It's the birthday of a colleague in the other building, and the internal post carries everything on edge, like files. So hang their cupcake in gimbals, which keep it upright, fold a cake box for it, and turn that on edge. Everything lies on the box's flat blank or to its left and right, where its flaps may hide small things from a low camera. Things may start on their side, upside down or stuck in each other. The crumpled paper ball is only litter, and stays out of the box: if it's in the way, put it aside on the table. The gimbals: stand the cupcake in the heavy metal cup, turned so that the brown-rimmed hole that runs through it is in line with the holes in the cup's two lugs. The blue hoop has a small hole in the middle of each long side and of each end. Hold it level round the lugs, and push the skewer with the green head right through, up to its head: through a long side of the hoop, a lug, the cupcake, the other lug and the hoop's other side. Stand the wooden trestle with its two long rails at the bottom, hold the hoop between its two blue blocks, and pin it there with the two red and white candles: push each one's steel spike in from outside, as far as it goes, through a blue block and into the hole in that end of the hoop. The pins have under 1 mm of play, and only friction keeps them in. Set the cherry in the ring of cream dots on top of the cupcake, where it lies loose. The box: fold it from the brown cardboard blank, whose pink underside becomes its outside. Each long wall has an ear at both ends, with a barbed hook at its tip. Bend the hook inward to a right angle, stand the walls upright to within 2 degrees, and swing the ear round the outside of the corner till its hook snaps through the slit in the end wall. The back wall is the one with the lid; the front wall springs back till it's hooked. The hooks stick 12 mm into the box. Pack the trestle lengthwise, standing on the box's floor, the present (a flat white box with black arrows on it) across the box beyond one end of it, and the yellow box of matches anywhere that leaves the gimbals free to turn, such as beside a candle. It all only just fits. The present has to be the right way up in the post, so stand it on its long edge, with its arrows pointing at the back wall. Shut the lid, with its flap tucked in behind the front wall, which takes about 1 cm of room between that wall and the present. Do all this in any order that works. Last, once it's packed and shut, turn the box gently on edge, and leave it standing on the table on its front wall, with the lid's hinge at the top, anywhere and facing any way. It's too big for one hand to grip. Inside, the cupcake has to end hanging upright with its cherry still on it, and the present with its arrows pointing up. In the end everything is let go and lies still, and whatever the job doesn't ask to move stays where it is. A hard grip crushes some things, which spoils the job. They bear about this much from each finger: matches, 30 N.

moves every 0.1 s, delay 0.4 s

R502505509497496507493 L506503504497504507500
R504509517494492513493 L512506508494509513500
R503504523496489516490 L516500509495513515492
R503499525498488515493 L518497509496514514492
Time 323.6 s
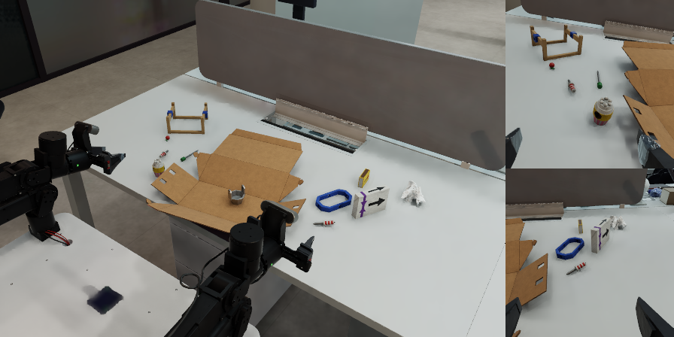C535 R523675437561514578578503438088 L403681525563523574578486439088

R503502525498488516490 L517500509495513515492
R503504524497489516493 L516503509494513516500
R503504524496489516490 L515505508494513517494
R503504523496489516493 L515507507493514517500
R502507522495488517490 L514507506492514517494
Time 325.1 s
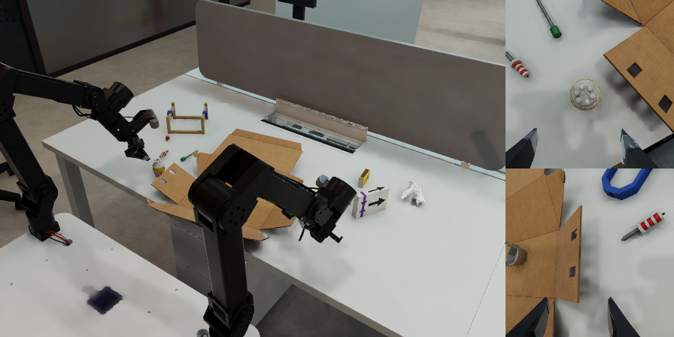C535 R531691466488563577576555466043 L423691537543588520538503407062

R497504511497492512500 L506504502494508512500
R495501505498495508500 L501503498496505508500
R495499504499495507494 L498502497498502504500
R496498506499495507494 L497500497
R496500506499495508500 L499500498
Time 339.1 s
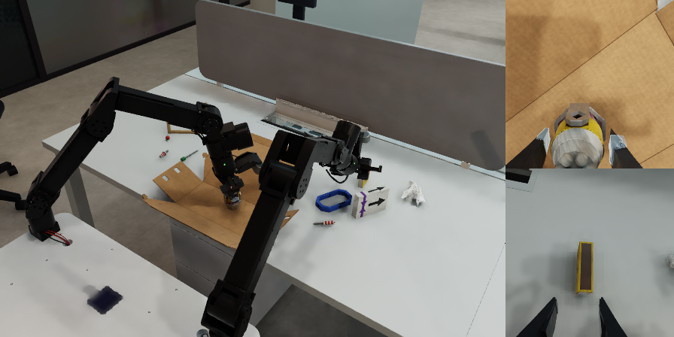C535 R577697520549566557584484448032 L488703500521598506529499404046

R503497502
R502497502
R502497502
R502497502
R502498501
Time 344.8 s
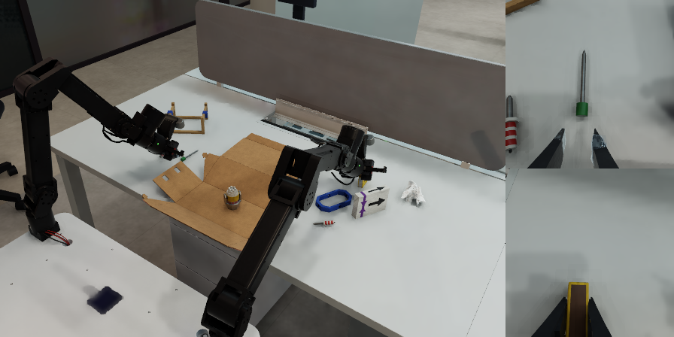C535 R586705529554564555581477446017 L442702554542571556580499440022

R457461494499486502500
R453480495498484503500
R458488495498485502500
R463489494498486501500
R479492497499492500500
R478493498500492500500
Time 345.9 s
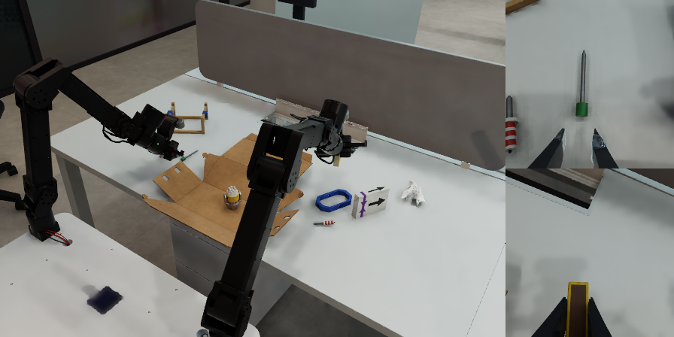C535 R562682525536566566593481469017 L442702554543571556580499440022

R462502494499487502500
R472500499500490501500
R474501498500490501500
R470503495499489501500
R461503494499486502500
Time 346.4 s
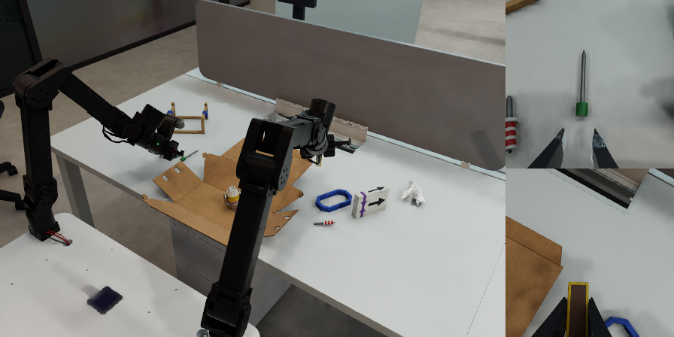C535 R546680522520568571598484487017 L442702554543571556580499440022

R472502498500489501500
R473502498500490501500
R469503495499489501500
R460502494499486502500
R471502497499489502500
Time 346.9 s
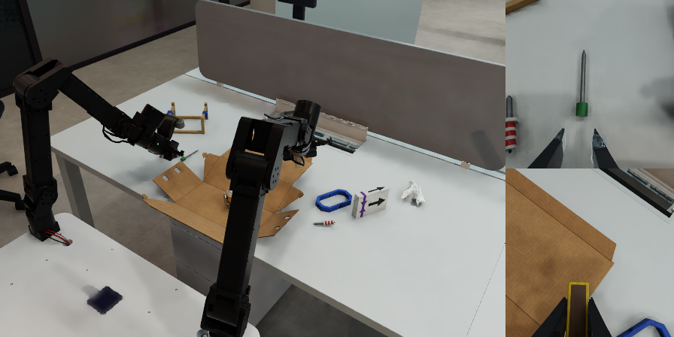C535 R531680520506568573599487504017 L442702554543571556580499440022

R473504495499490502500
R469506493498489501500
R460504493498486502500
R471503495499489502500
R472504494499490502500
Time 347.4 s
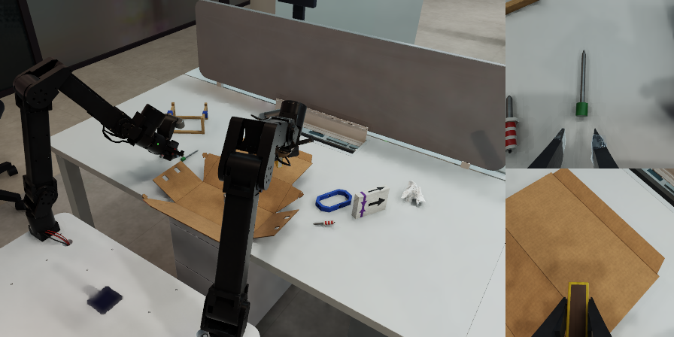C535 R518679519494568573598489519017 L442702554543571556580499440022

R468505493498489502500
R459504493499486502500
R471503494499489502500
R473506494498490502500
R468508492498489502500
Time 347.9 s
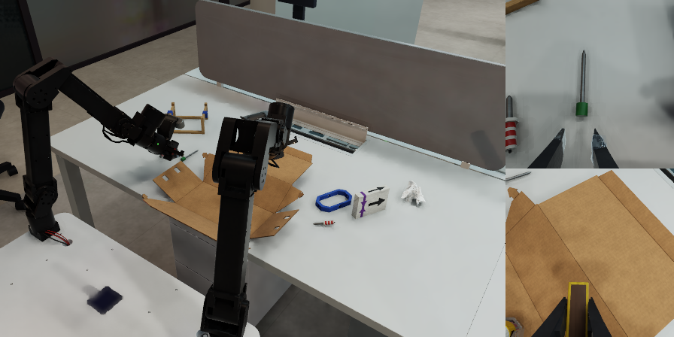C535 R504680516481568571594491534016 L442702554543571556580499440022

R459509491498486502500
R471507493499489502500
R475510494499490502500
R470514493498489502500
R461517493499486502500
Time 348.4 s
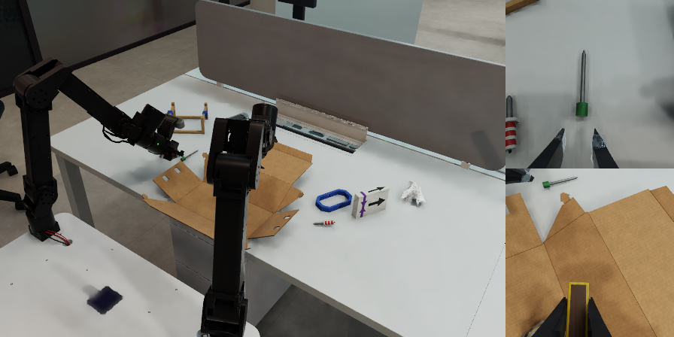C535 R489680514467568566587494549016 L442702554543571556580499440022

R472514495499490502500
R477519495498491502500
R474522495499490502500
R468526493498488502500
R475519495498491502500
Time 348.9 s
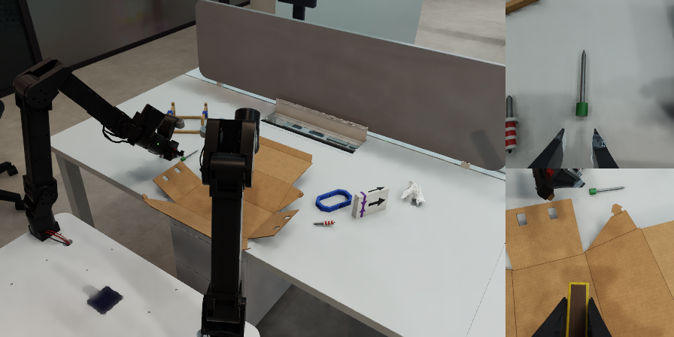C535 R475684511455567559577496563016 L442702554543571556580499440022

R481516497499493502500
R483516496499493502500
R483517495498493501500
R484515495498494501500
R487513496499495501500
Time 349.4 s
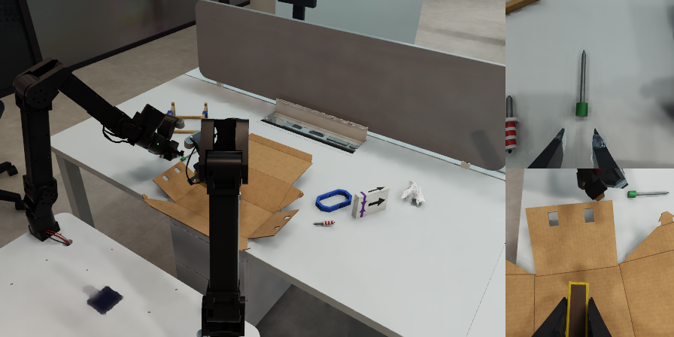C535 R464690509447566553569498572016 L442702554542571556580499440022

R490512497499496502500
R491511497499496502500
R491511497498496501500
R490511496498496501500
R490510496498496501500
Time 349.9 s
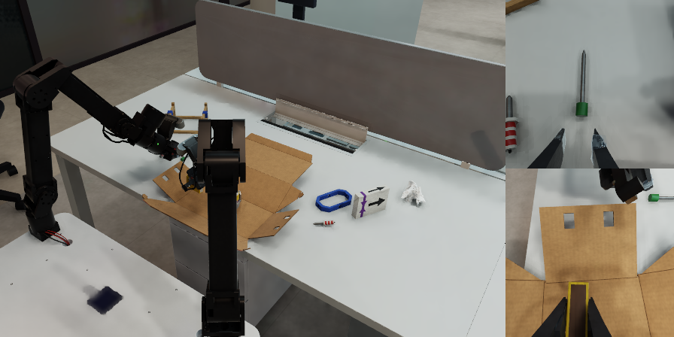C535 R459694509443566549564498577016 L442702554543571556580499440022

R493508497499497501500
R496507497499497501500
R497506498
R497507497
R498507498
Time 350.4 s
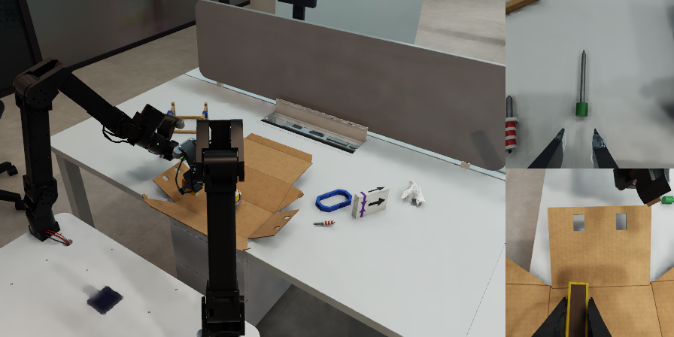C535 R455697508441566547561499579016 L442702554543571556580499440022

R498506498
R499504498
R499501499
hold
hold
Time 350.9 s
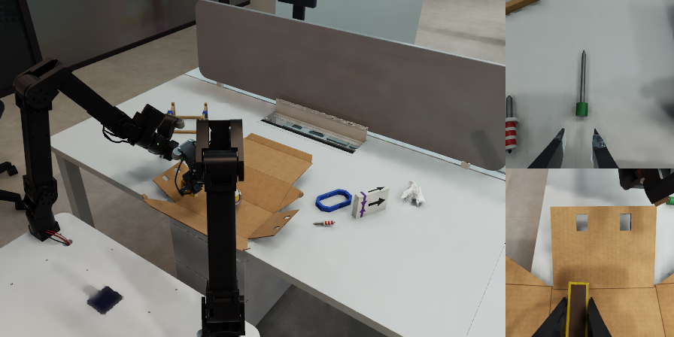C535 R455698508440565546560499580016 L442702554543571556580499440022

hold
hold
hold
R500506499
R499510499
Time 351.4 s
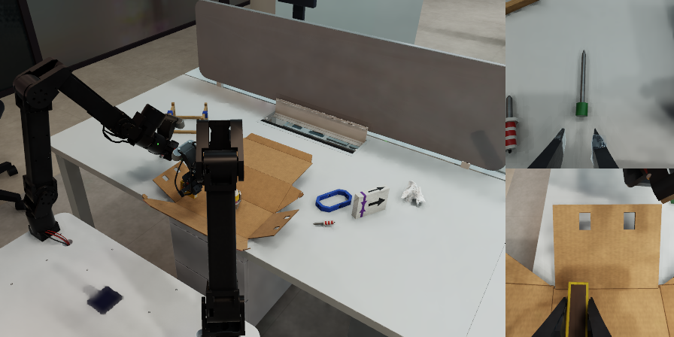C535 R454698508439565545560500580016 L442702554543571556580499440022

R499512499499500500500
R499510499
R499508500
R499506500
R499506500
R499507500
R499507500
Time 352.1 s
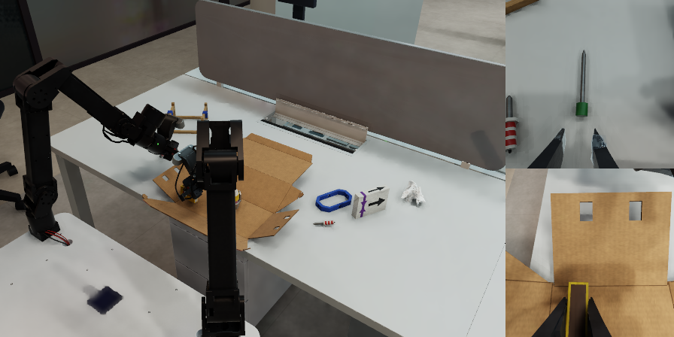C535 R454702507439566544559501580016 L442702554542571556580499440022

R499504499
R500503499
R501503499
R500503499
R500503499499500499514
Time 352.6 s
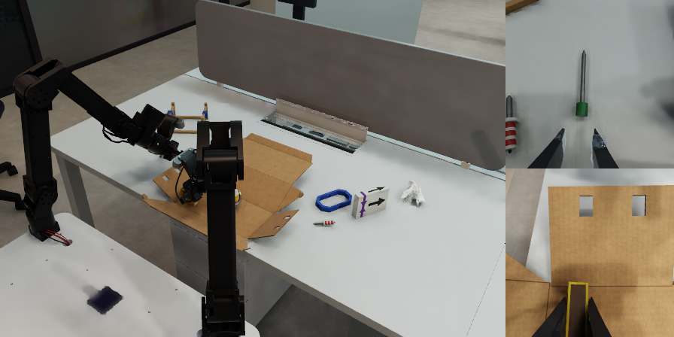C535 R454704507439566544559501581016 L442702554542571556580499440022

R501503499499500499512
R501502499499500499508
hold
hold
hold
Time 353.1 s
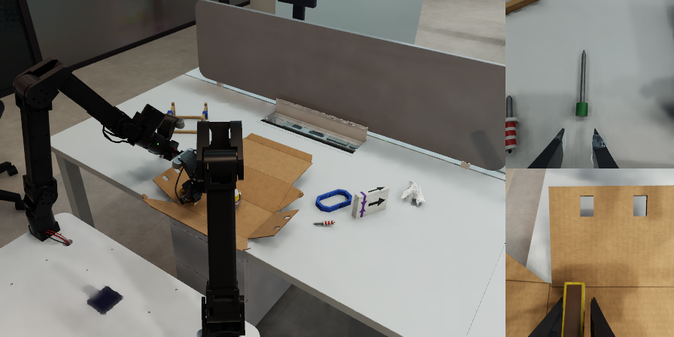C535 R454705507439566544559501581024 L442702554542571556580499440022

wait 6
R516486491500502500500
R532472482499505500500
R540469486499512501540
R536476492497516502540
R520490495496512502528
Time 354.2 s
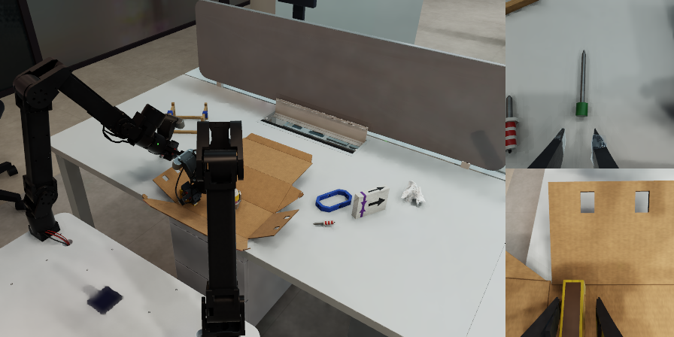C535 R455705506439567544559501581028 L442702554543571556580499440022

R520493497496514501515
R527492498496518501508
R533490500496522501500
R535491501497523501500
R534495501496523501500
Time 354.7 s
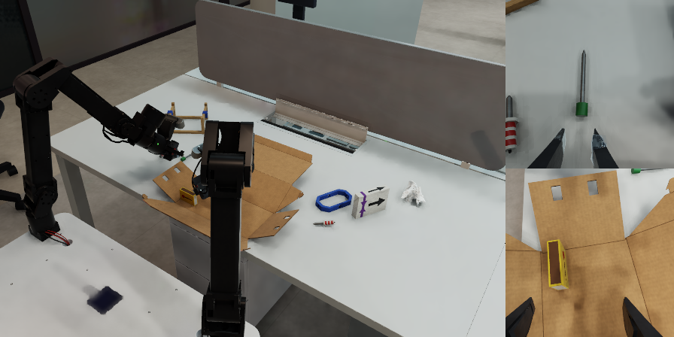C535 R469694502448567552572503569070 L442702554543571556580499440022

R534495501496523501500
R534497500497523501500
R534498499497523502500
R535499500497523502500
R535498501497523501500
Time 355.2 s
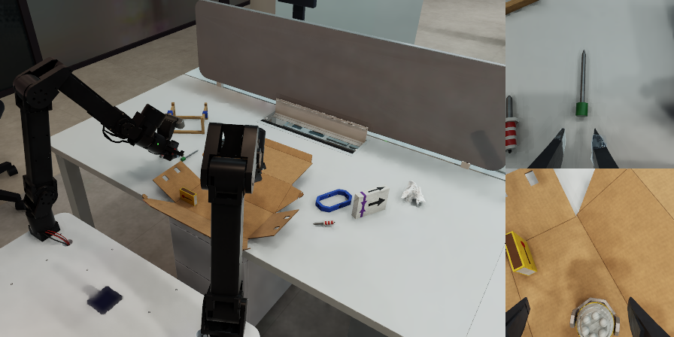C535 R484691502467571562591506542075 L442702554542571556580499440022

R535498501497523501500
R535497500497524501500
R535498500497524501500
R535500499496523501500
R535501499496523501500
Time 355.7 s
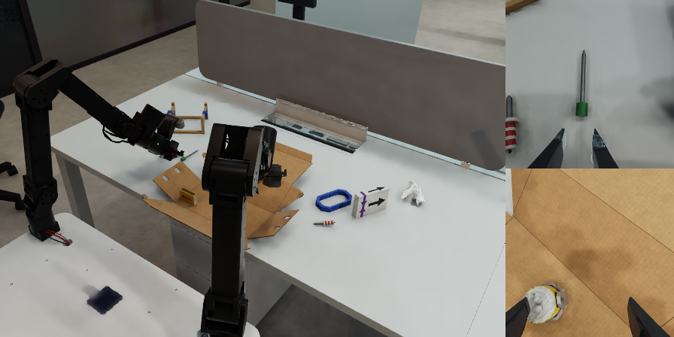C535 R499691501489575565599509508075 L442702554542571556580499440022

R535502498496524501500
R535502498496524501500
R535503498496523501500
R535504497496523501500
R535505497496524501500
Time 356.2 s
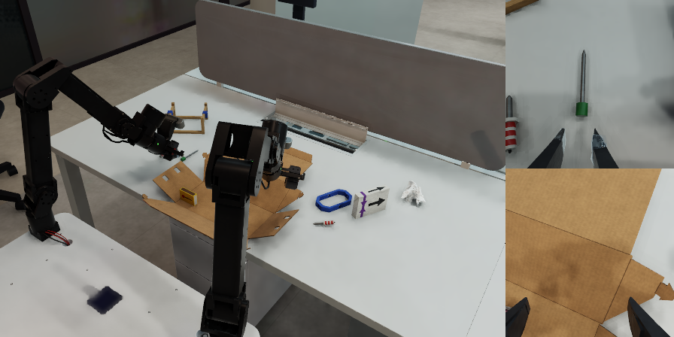C535 R515690502511578561596508472075 L442702554542571556580499440022

R535507497496524501500
R535509496496524500500
R533511495497522500500
R528511496497519500500
R523509497498516500500
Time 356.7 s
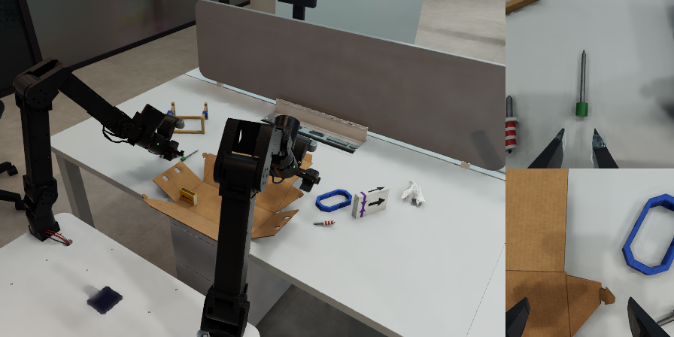C535 R531691502529582549580507441075 L442702554542571556580499440022

R514505497499510500500
R512505497499509500500
R512505498499509499500
R513505497498509499500
R512504497498508499500
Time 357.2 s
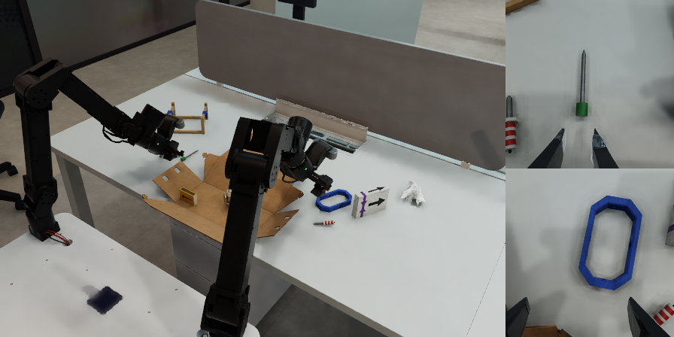C535 R543696501540585535561504421075 L442702554542571556580499440022

R511503497499507499500
R510504497499506499500
R510504498499506499500
R509503498499506499500
R507502497499505499500
